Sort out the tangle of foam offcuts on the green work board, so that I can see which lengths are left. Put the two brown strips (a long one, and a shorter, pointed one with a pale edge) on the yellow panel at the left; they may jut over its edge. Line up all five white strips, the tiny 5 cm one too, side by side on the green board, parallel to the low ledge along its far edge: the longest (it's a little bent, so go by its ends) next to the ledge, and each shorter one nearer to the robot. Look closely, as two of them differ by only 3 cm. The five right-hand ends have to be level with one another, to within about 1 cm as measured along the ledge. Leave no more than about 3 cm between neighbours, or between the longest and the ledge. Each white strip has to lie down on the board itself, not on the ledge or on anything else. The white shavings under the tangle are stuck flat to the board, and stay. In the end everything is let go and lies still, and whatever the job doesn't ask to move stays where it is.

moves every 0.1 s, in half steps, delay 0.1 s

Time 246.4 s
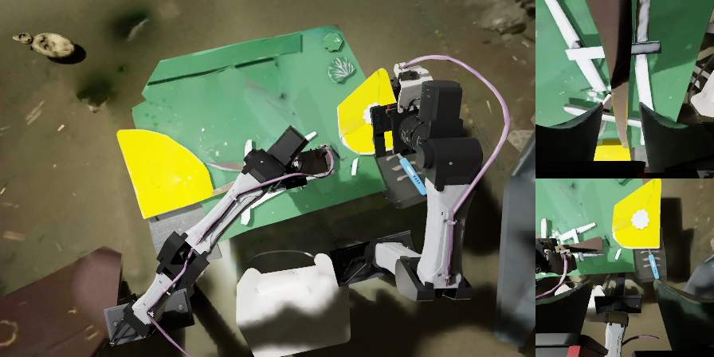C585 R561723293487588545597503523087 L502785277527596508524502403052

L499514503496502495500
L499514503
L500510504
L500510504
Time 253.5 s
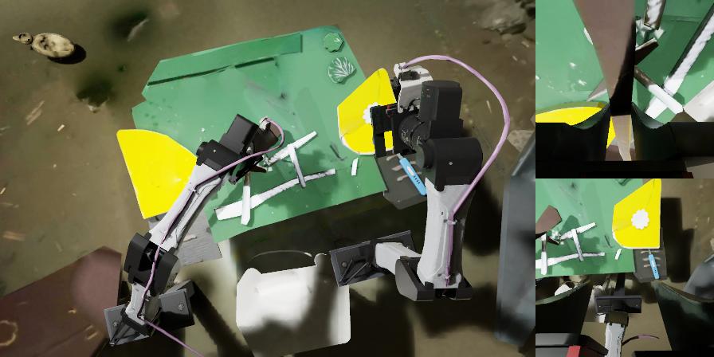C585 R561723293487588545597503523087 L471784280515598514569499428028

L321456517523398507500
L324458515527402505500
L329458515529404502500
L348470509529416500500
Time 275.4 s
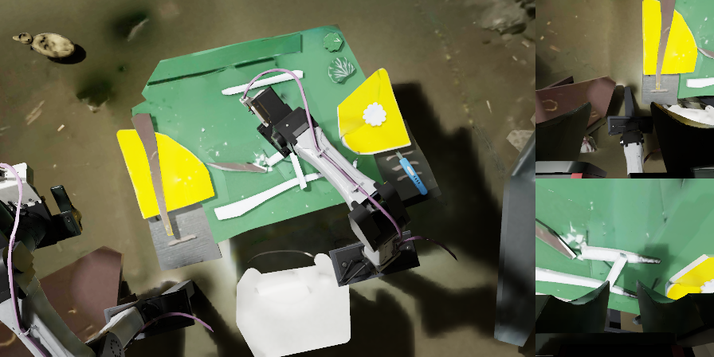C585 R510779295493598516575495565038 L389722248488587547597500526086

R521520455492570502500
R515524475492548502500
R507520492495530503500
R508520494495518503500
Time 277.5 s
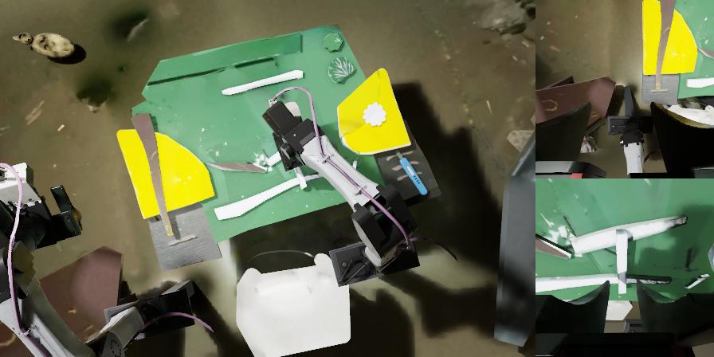C585 R515787285497600507594500533038 L389722248488587547597500526086

hold
hold
R500506500
R500512500
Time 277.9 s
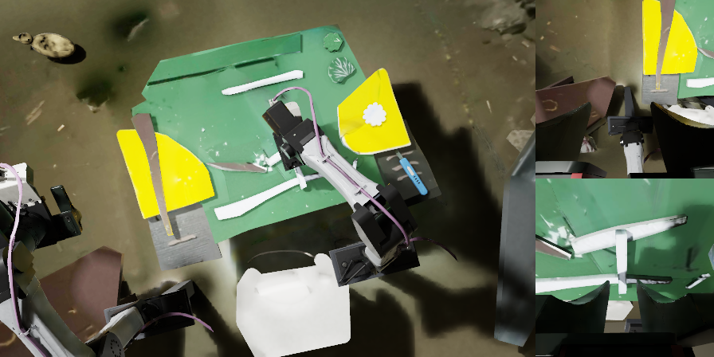C585 R515787285497600507594500533038 L389722248488587547597500526086

R501514497
R501516497
R499516498
R498514496
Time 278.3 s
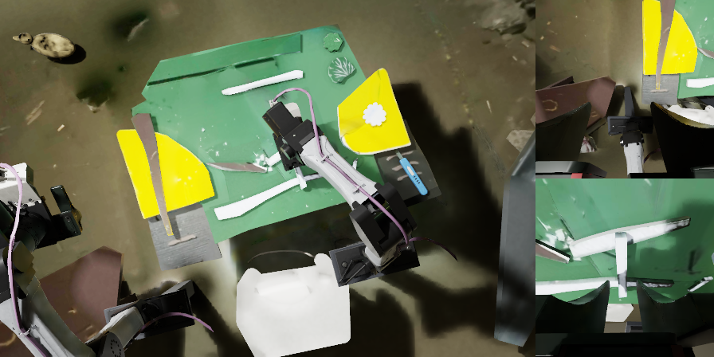C585 R514789285497600508595500532038 L389722248488587547597500526086

R500514496
R501516497
R499514498
R500516496
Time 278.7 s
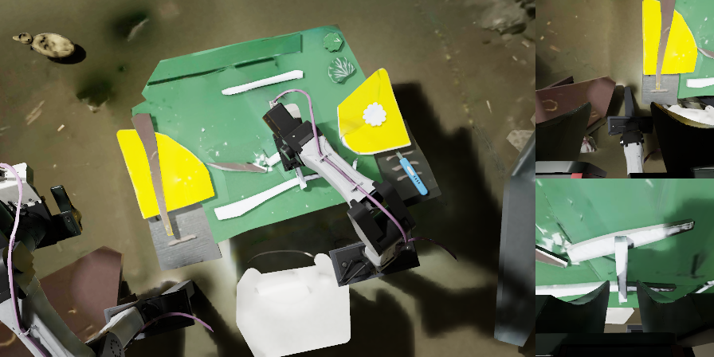C585 R515792285497600507595500532038 L389722248488587547597500526086

R499516498
R499514498
R501514497
R501516497
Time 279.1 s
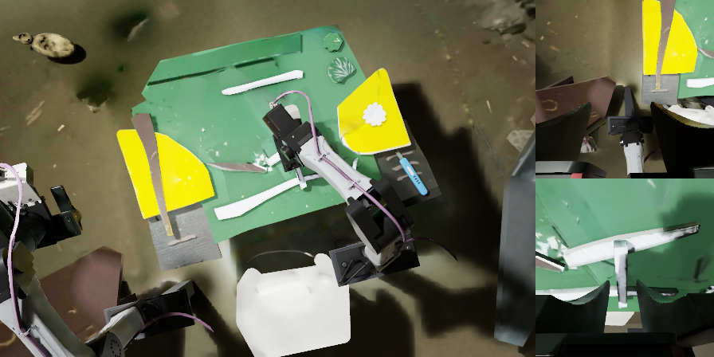C585 R514794285497600508595500532038 L389722248488587547597500526086

R501516497
R500518496
R499516498
R499516498
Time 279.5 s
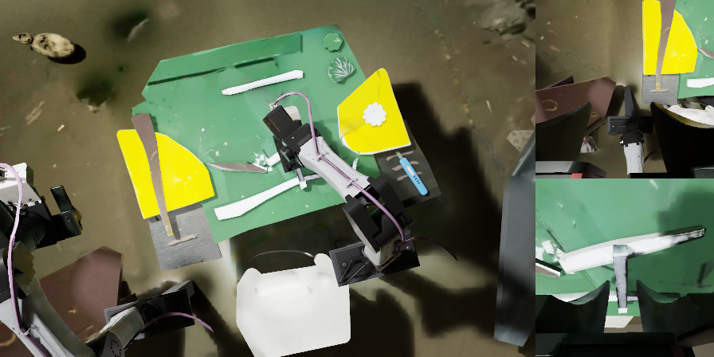C585 R515797285497600508595500532038 L389722248488587547597500526086

R499516498
R500516496
R500500500500500500500
hold
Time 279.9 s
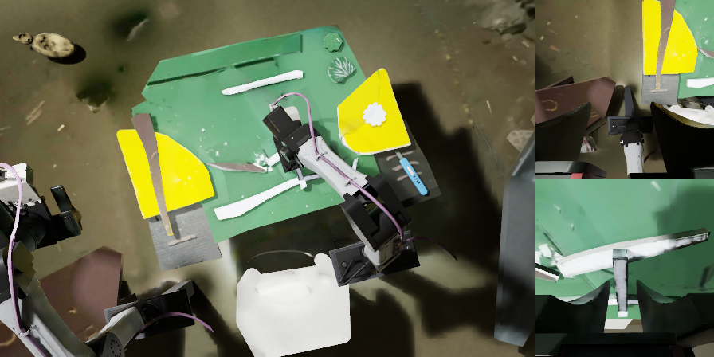C585 R514798285497600508595500532038 L389722248488587547597500526086

R500498500
R500496500
R498494501
R500494500
R498498501
R498500501
R500500500500500500495
R500500500500500500495
R498500501500500500492
R498500501500500500492
R497500499500500500492
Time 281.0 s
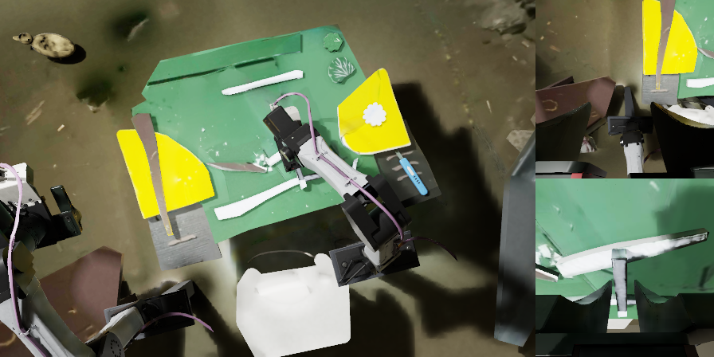C585 R515798285497600508595500532029 L389722248488587547597500526086

R497500499500498500492
R497500499501498502492
R495500498501498502492
R497500497498498501492
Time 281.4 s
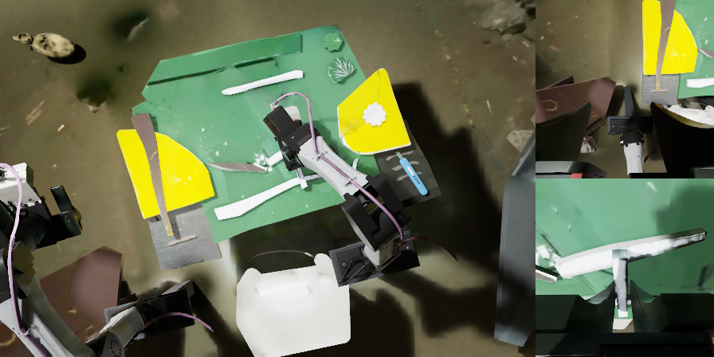C585 R515798286498600508595500531018 L389722248488587547597500526086

R497500497498498501493
R495500498499498503495
R497500497499498503495
R497500497498498501495
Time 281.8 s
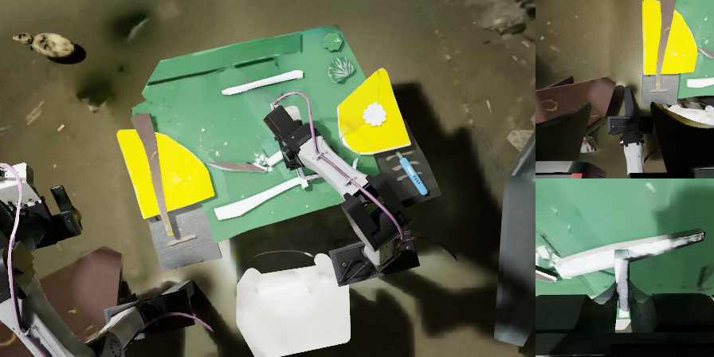C585 R515798286498600508595500531013 L389722248488587547597500526086

R497500497500498500506
R497500497
R497500497
R494500496
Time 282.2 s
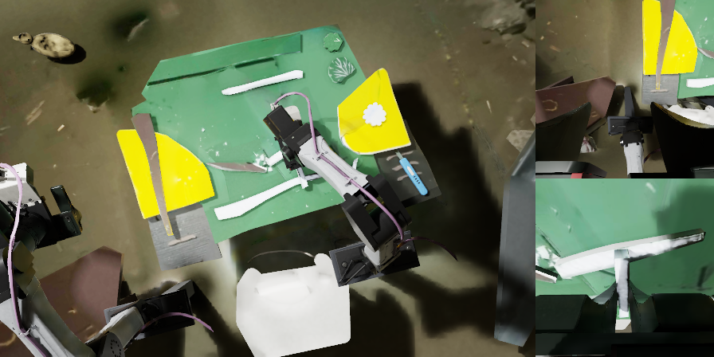C585 R515798286498600508595500531013 L389722248488587547597500526086

R496500495
R495500498
R497500497
R496500495
R497500497
R497500497
R496500495
R495500498
R497500497
R497500497
R494500496
R497468497
R497434497
R486406522503474503500
R467384557510448508500
R457404593514418511500
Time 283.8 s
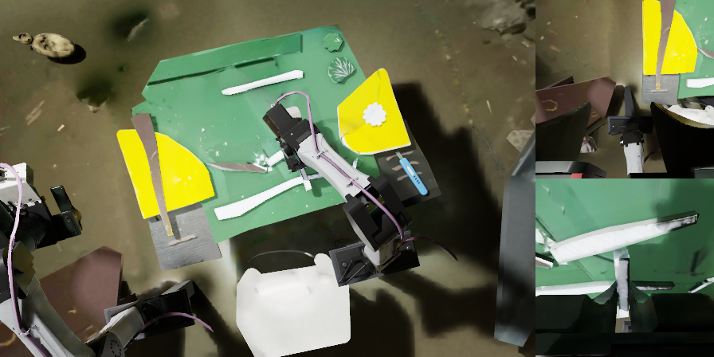C585 R516791285502600503593497535013 L389722248488587547597500526086

R457440608514400507500
R465482611508388498500
R471498608506382493500
R468498612509378496500
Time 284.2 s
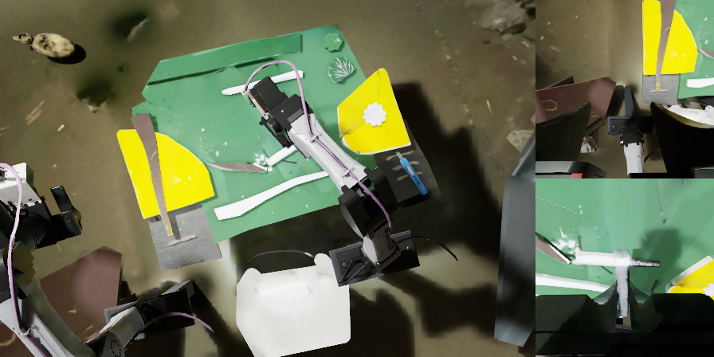C585 R509784304497600508564496577013 L389722248488587547597500526086

R463492616512376497500
R465496611510378498500
R468502607511382499500
R480518580503400503500
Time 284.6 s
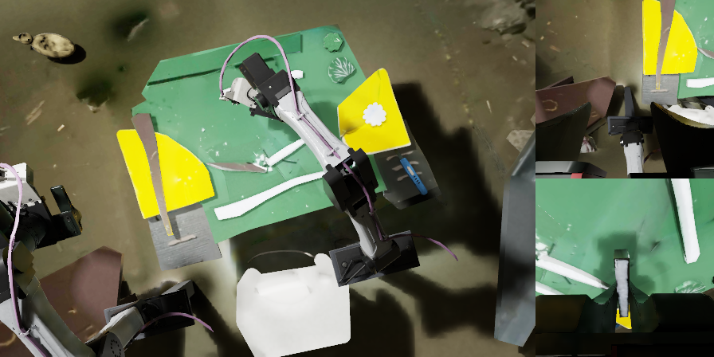C585 R505785320494599509520492598013 L389722248488587547597500526086

R489526553497414503500
R495528527494442505500
R495526513494462507500
R494518505495478509500
